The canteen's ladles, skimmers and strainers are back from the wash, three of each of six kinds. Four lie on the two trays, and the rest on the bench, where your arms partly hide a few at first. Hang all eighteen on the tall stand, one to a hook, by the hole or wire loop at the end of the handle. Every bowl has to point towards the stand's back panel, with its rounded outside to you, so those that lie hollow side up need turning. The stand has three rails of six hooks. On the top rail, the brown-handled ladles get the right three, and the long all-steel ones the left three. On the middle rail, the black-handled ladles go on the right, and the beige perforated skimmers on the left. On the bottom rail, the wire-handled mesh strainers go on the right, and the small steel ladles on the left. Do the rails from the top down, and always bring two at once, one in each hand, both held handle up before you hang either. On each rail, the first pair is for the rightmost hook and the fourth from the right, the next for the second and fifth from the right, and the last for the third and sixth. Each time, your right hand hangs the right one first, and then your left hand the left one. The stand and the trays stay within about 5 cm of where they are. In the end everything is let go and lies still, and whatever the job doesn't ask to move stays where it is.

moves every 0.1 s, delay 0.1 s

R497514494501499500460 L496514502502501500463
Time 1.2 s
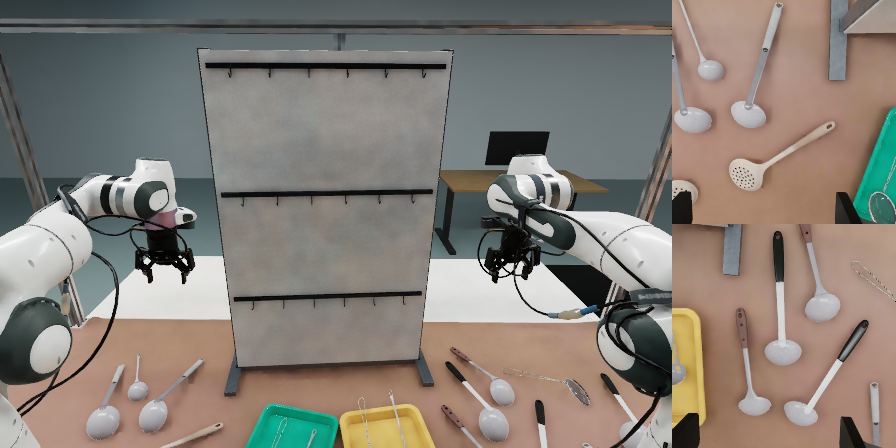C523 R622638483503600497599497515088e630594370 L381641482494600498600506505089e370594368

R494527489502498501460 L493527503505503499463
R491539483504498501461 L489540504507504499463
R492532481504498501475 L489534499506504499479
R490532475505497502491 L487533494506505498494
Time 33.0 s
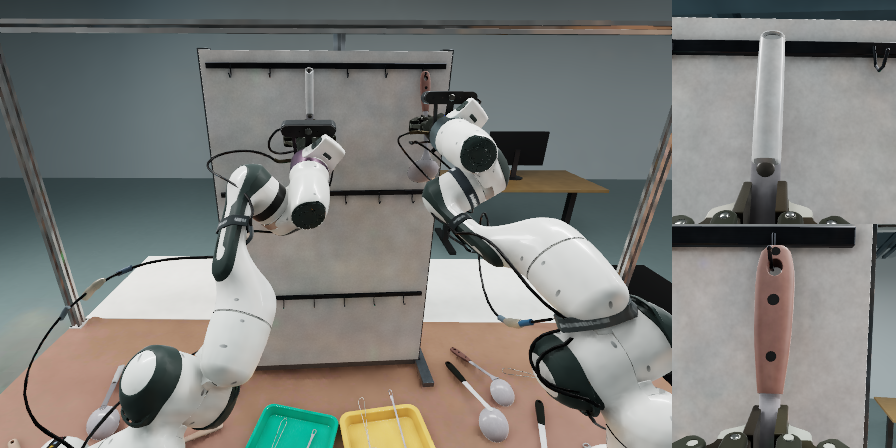C523 R560529522493493599600499507013e604599370 L482532513495461592600500505019e433629379

R496510505
R496510505
R496510505
R496510504
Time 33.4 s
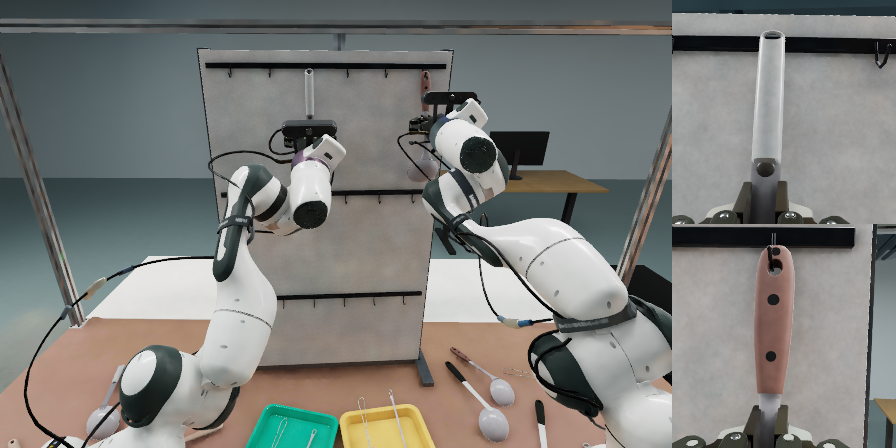C523 R560529522493492599600499507013e604599370 L482533514494463593600500506019e433629379

R496510504 L499498500
R496510504 L499498500
R496510504 L499498500
R496510504 L499498500
R496510504 L500498500
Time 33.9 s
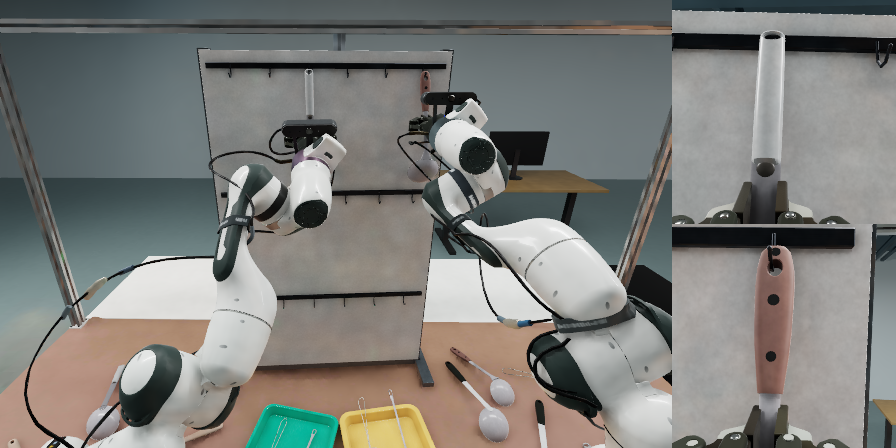C523 R560529522493492599600499507013e603599370 L482532514494463593600499506019e432628380

R496510504
R496510504
R496510504
R496510504
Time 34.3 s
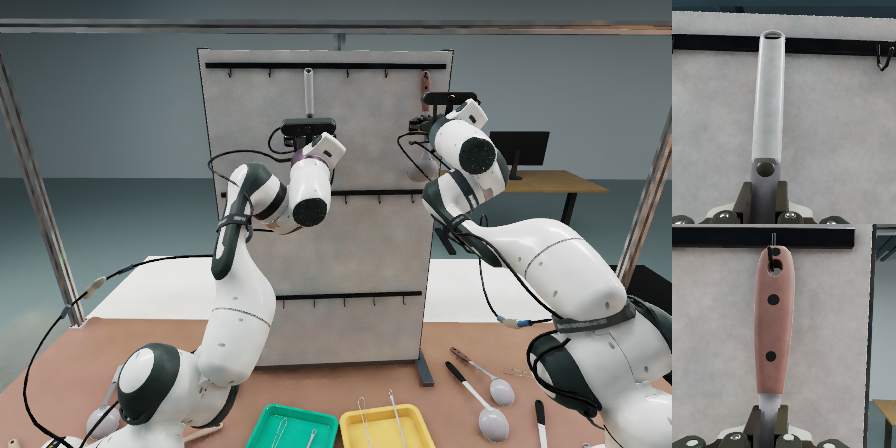C523 R560529522493492599600499507013e603599370 L482532514495464593600498505019e432628380

R496510504
R496510504
R496510504
R496510504
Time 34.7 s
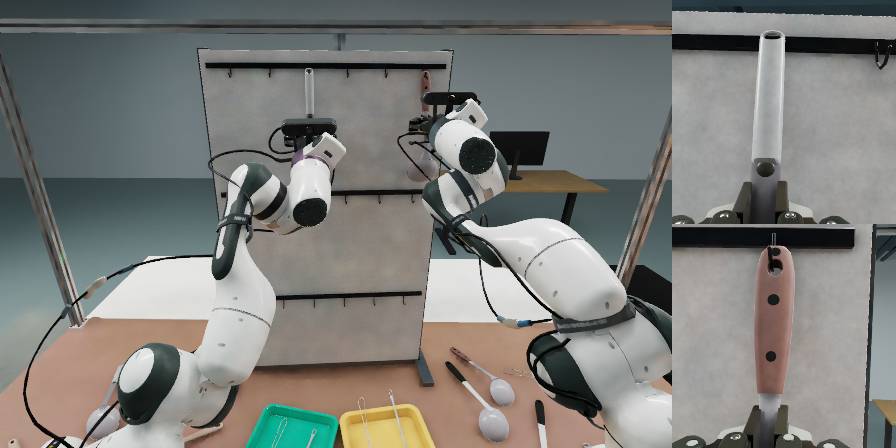C523 R560529522493492599600499507013e603599370 L482532514495464593600499505019e432628380

R496510504500501500535 L499501502
R496510504500501500535 L499502504
R496510501500501500535 L499504506
R497507496500501500526 L499505507
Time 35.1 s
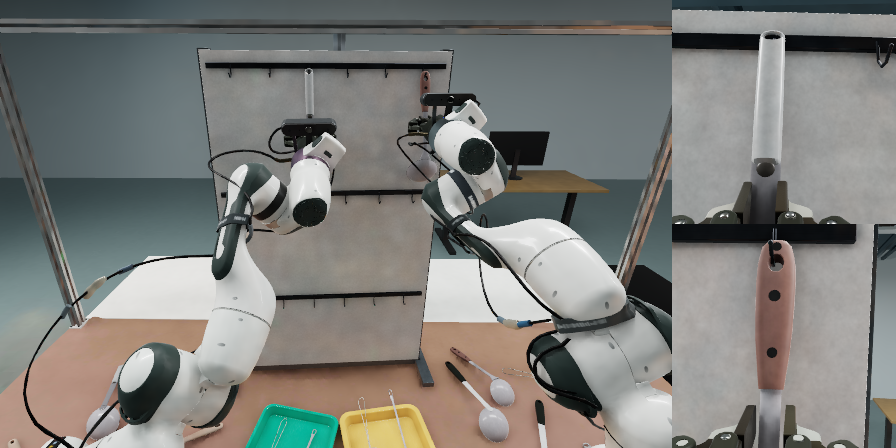C523 R560532523493493600600499507035e603599369 L482533515494464593600499506019e432628380

R499501490501501501513 L500505508
R501497487 L500506508
R502496486 L501505508
R502497487 L500505509
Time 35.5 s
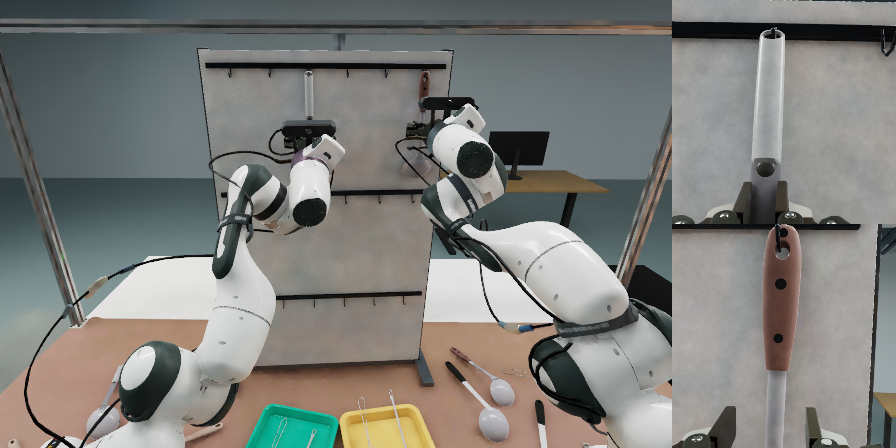C523 R559533520493494600600500507048e603599366 L481534517494465593600500506019e431628382

R502498488 L500504509
R501498488 L501503508
R501499488503501500500 L502505505
R501499487503502500500 L503507503
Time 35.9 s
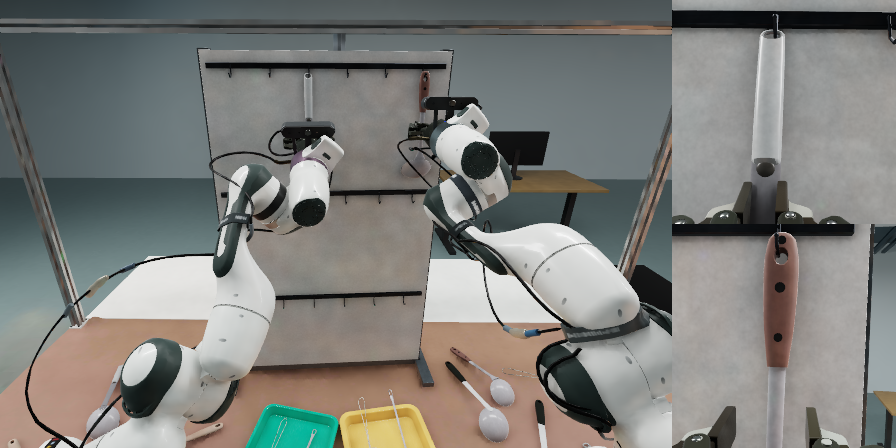C523 R560533516493494600600500507048e603598362 L480535519494465593600500507019e431629383

R501499487502502500500 L504510501
R501500486 L504513500
R501500486 L503513500
R501500486 L503512500
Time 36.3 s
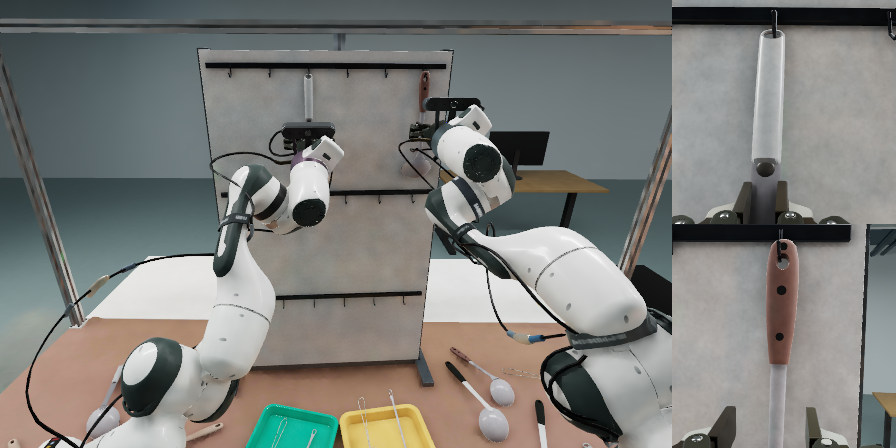C523 R560533513493494600600500507048e603598358 L481536520494465593600501506019e431629384

R501501487 L501511500
R501501486 L501511500
R501502487 L501511500
R501502487 L501511500
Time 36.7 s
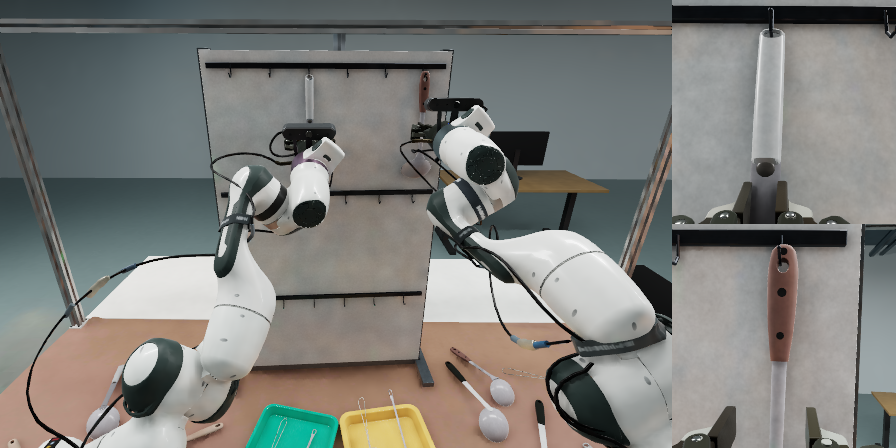C523 R560533509494494600600500506048e603598354 L482536520495465593600501506019e431629383

R500502489 L499510500
R500500500500500500500 L500500500500500500490
R500500500
hold
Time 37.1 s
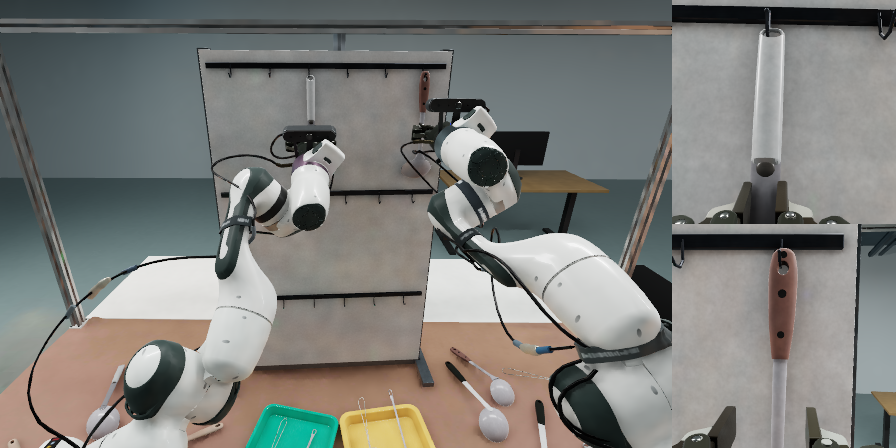C523 R560533507494493600600500506048e602598352 L482537519496463593600500505019e432630383

hold
hold
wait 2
L500502500
L500504500
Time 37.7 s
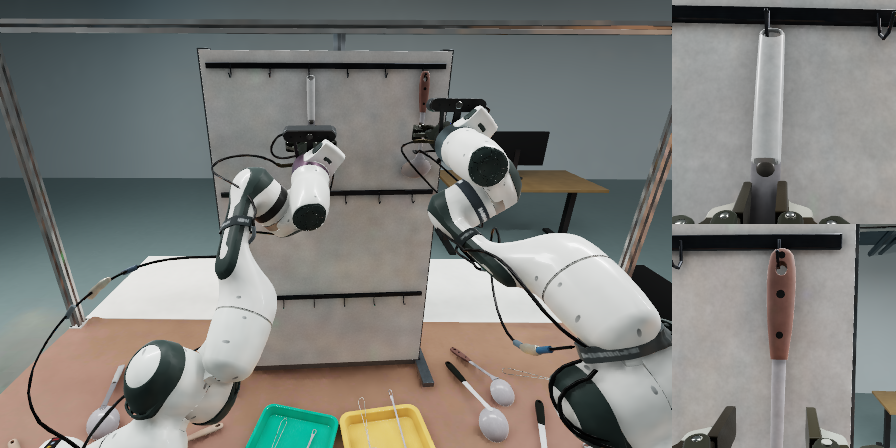C523 R561533507494494600600501506048e602598352 L482537519496463593600500504019e432630383

L499505500
L499507500
L499507500
L499507500
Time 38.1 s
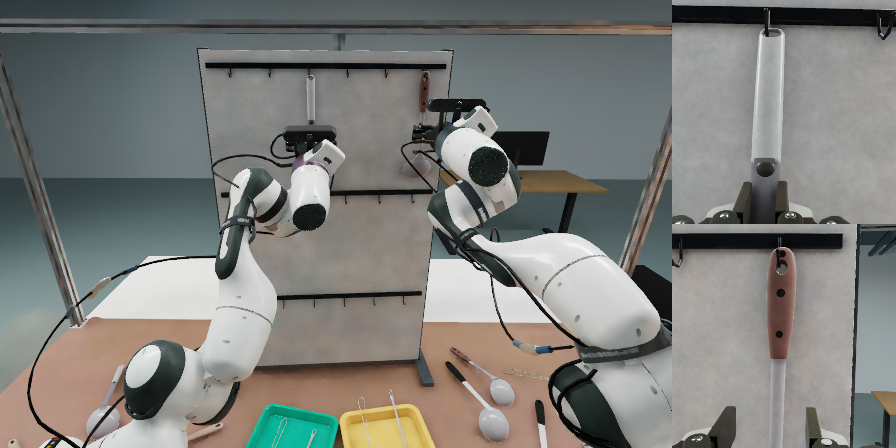C523 R561533508494494600600500506048e602598352 L482537519496463593600500504019e432630383

L499507500
L499507500
R500498499 L499507500
R500498499 L499507500
R500498499 L499507500
R500498499 L499507501
R500498499 L499507501
R500498499 L499507501
L499507501
L499507501
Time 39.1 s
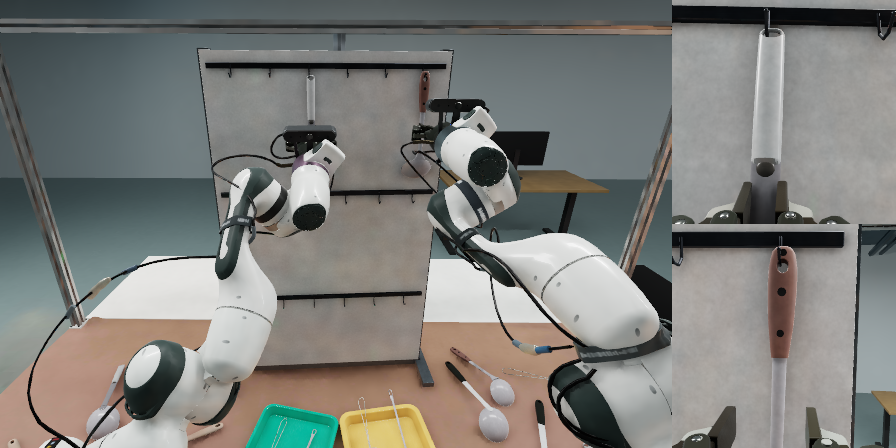C523 R560533508494494600600500506048e602598352 L482537519496463593600500504019e432630383

L499507501
L499507501
L499507501
L499507501500500500533
L499507501500500500533
L499507501500500500533
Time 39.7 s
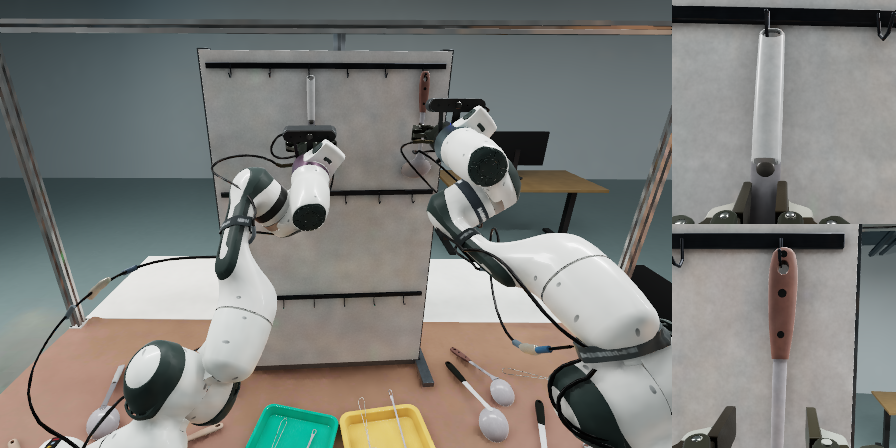C523 R560533508494494600600500506048e602598352 L482537519496464593600500504028e432630383

L499505501500500500524
L498501500501500500511
L498497499
L498495499
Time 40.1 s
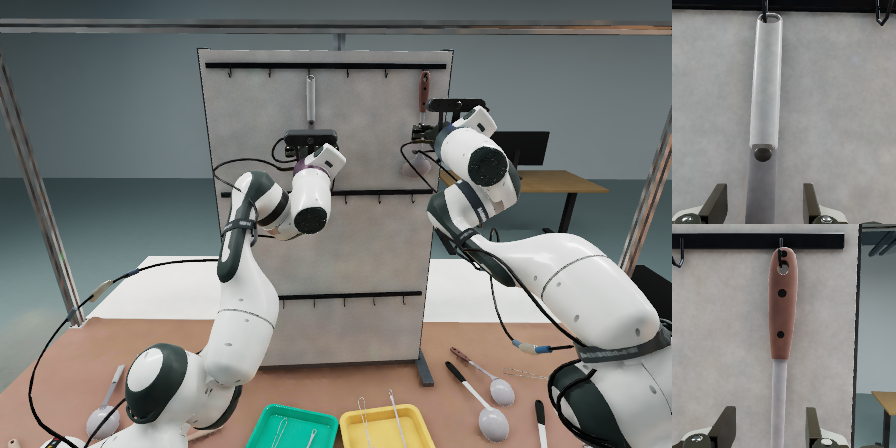C523 R560533508494494600600500506048e602598352 L483540520496464593600500505052e433631382

L498495499
L499496499
L500497499
hold
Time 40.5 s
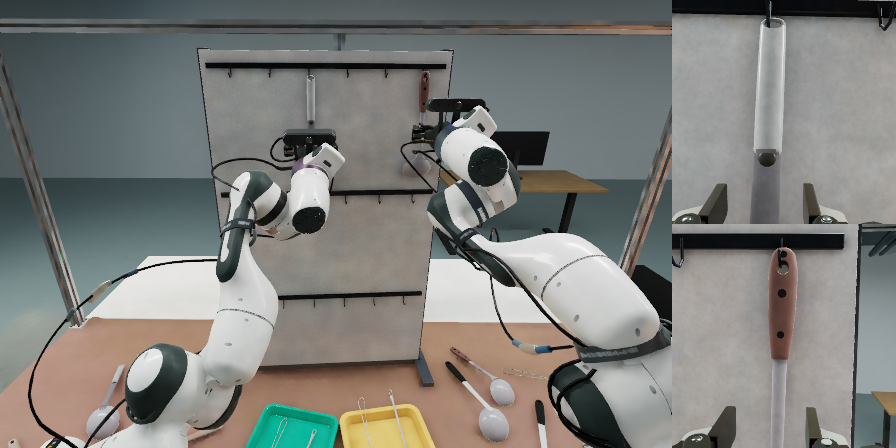C523 R560533508494494600600500506048e602598352 L482538519496464593600500504052e433631382

hold
R508512496497500500490 L502504492
R517524492494500499490 L502507483
R524536488491499498491 L502511475
